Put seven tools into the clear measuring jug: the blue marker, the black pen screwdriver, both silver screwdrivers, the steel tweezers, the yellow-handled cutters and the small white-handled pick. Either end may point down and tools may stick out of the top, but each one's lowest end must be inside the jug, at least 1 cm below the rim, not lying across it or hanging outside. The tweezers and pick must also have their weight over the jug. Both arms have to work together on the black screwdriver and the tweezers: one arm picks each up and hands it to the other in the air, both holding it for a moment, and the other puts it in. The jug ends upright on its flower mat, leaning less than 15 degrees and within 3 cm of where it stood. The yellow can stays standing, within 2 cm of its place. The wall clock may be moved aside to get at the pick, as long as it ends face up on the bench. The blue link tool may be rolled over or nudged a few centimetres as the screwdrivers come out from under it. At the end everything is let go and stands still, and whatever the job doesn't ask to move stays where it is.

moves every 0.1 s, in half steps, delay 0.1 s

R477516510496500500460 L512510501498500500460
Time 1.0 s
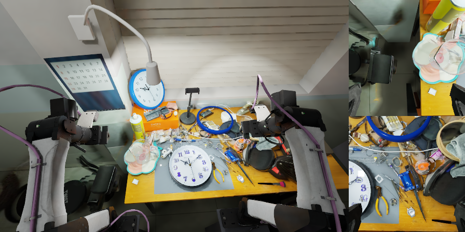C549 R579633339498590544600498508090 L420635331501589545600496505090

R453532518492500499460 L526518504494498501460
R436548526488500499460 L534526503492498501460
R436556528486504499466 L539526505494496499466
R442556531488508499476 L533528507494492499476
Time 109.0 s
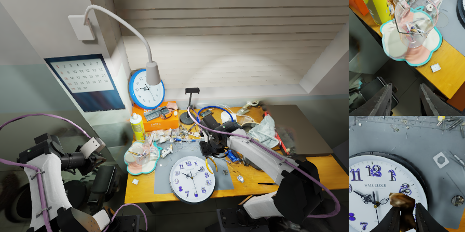C549 R531669332490598517598506521014 L423654316543580542572498431027

R394420525533478513490
R400436527531480513490
R408452532531482511490
R413468536529484510490
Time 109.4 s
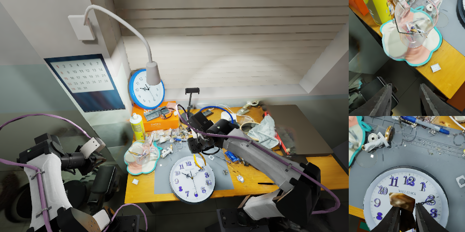C549 R516656332479593530593509535014 L423654316543580542572498431028

R437484534521490506490
R431482536523488510490
R421478539527486512490
R407474538531482513490
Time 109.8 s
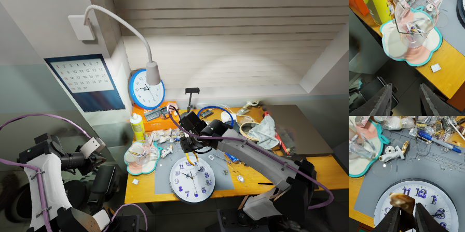C549 R507653334475590536590509542014 L423654316543580542572498431028

R395474539535478515490
R393476541535478515490
R395476543535480515490
R391476543538478517490
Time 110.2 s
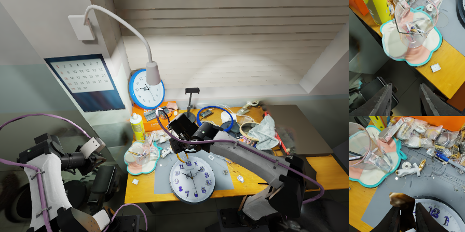C549 R494651335466584542584507553014 L423654316543580542572498431028

R389476544538478519490
R393476541538478519490
R389474542538478521490
R385470542540478521490
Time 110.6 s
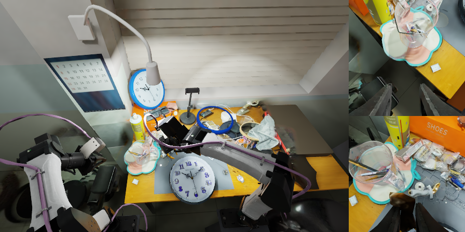C549 R479651337455575548576504564014 L423654316543580542572498431028

R387468540540478523490
R385466540540478523490
R385466538540478523490
R389464538538478523490
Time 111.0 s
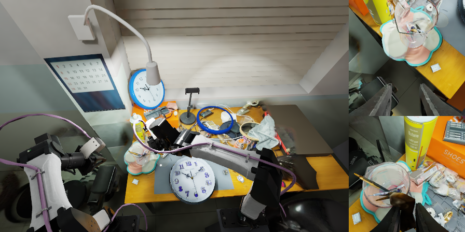C549 R467651340447567552569500572014 L423654316543580542572498431028

R386464534540476523490
R386464532540476523490
R388464528538476525490
R400484525534478523490
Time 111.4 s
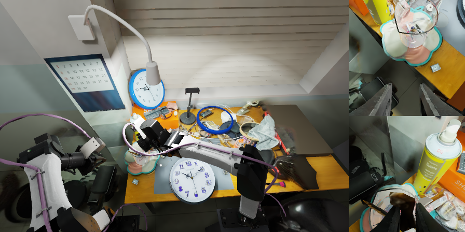C549 R453650343438556554562492578014 L423654316543580542572498431028

R411502520530480522490
R435530516524484518490
R453548512517488517490
R471558509513492515490
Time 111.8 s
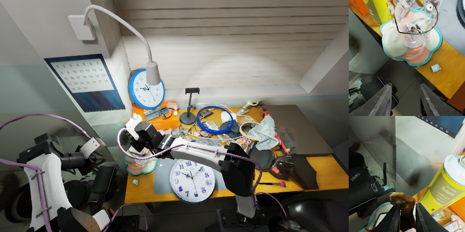C549 R446656344431548554557488582014 L423654316543580542572498431028

R476544506511494511490
R479538508509496511490
R479530508509496513490
R480534506509496511490
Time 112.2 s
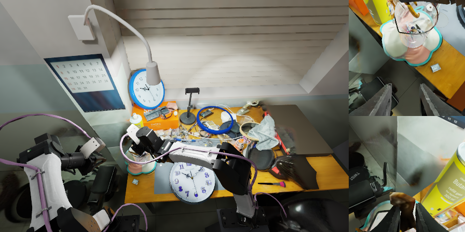C549 R445662345431547555556488582014 L423654316543580542572498431028

R482540506507496509490
R484538505507496507490
R486532503507496507490
R486526503507496509490
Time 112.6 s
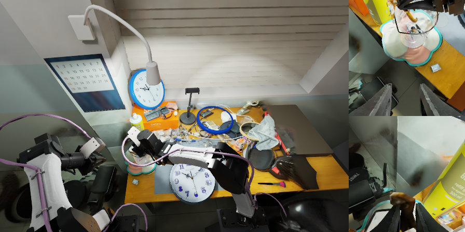C549 R445667345430547555556488582014 L423654316543580542572498431028

R486526503507496507490
R486528503507496507490
R486528503507496507490
R488524503506496505490
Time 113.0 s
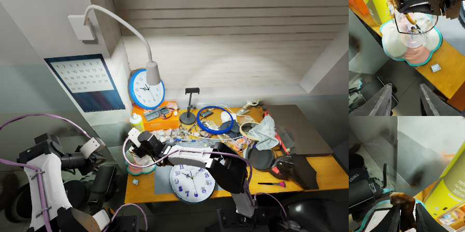C549 R444669345430546555556488582014 L423654316543580542572498431028

R488518503506496505490
R488514501506496505490
R488512503507496507490
R488514501504496506490
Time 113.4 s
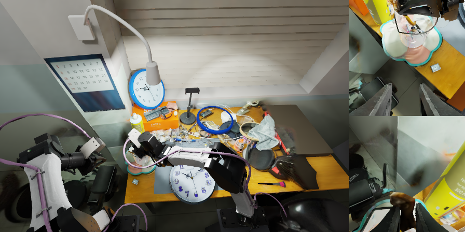C549 R444669345430545555556488582014 L423654316543580542572498431028

R490514501504496506490
R490514501504496504490
R492504501504498506490
R492490503504498506490
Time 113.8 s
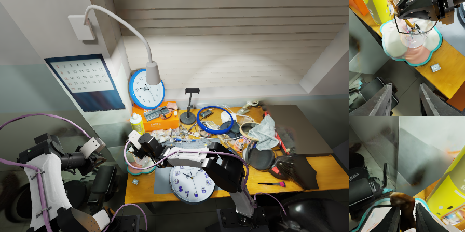C549 R444673345429545554555487583014 L423654316543580542572498431028

R494484503503500506490
R496488502
R500492502
R500494500
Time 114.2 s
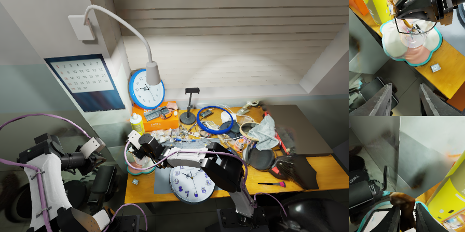C549 R443672345428543555555487583014 L423654316543580542572498431028

R500496500
hold
R500496500
hold
hold
R500496500
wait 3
R500496500500500500523
R500496500500500500523
R500494500500500502518
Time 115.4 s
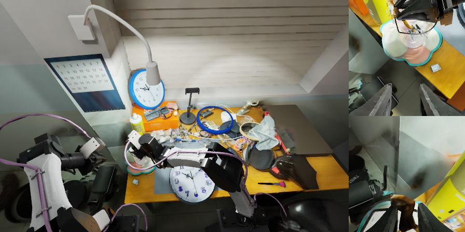C549 R443672345428543555555487583036 L423654316543580542572498431028

R500496502
R500496500
R500496500
R515454493
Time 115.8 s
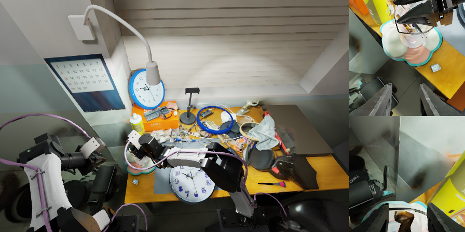C549 R443672345428543555555487583036 L423654316543580542572498431028

R529410483
R557406481497500494500
R579422483493502489500
R593468488488502481500
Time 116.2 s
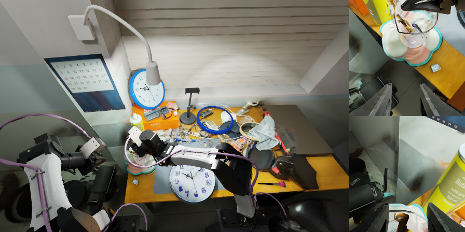C549 R449653342427540555555488582036 L423654316543580542572498431028

R604528491483502469500
R610560497479502462500
R612562494479502462500
R582546491483498471500
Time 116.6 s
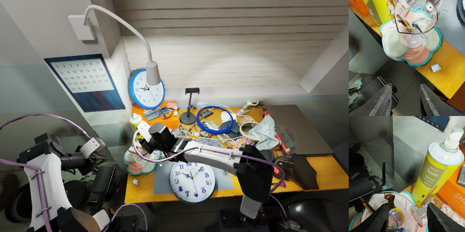C549 R462655343433551554557488582036 L423654316543580542572498431028

R581534489486498473500
R585534489486496473500
R601538487483498469500
R583534489486498475500
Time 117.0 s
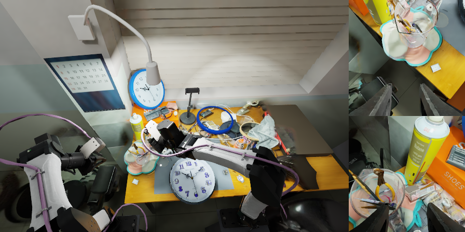C549 R473655343439560551556487582036 L423654316543580542572498431028

R583534487486498475500
R587538485484496473500
R603542483481496469500
R583536485484496473500
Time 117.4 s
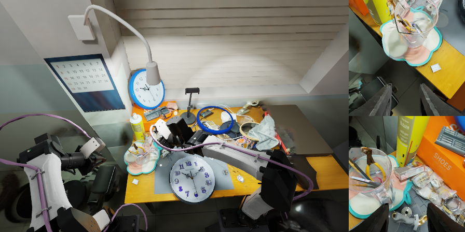C549 R484656344445568549556487582036 L423654316543580542572498431028

R583538483484496473500
R587544481481496471500
R599546479480496472500
R583540481484496477500
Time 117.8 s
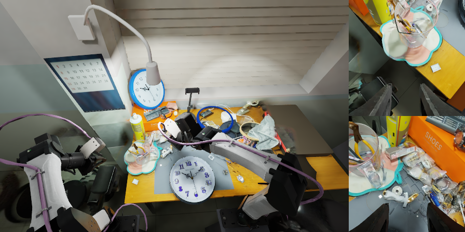C549 R496657344452575546556486581036 L423654316543580542572498431028

R582542479484496475500
R584548477482494473500
R596554476480494472500
R580548477482496477500
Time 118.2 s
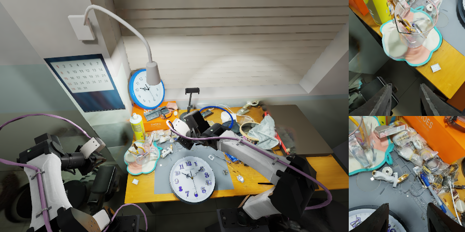C549 R507660345460581543556485581036 L423654316543580542572498431028

R580548473482494477500
R582550473480494478500
R592556474478494474500
R576548475482496479500
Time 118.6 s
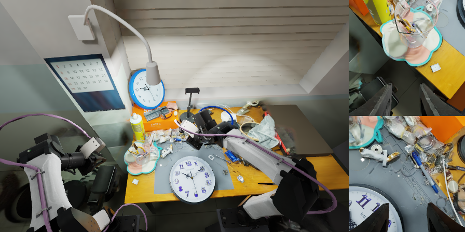C549 R519663345468586539556484581036 L423654316543580542572498431028

R572552472480494480500
R578556469480494478500
R588560470478494476500
R572552472480494480500
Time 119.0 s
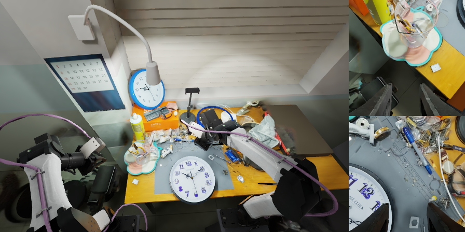C549 R529668345476591535556484581036 L423654316543580542572498431028

R572552472480494480500
R576556471480494480500
R590566470478496476500
R574556472480496480500
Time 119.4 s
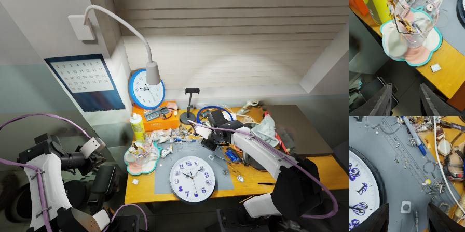C549 R540673345482593531555483582036 L423654316543580542572498431028

R572558470478494478500
R576562471478494478500
R590574468474496474500
R573568468474496478500
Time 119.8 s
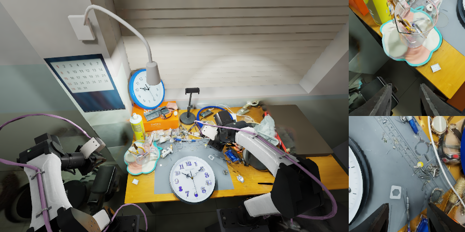C549 R550677346490595528555482582036 L423654316543580542572498431028

R559576467476494480500
R549582468479494484500
R549590468477494484500
R544578472481496488500
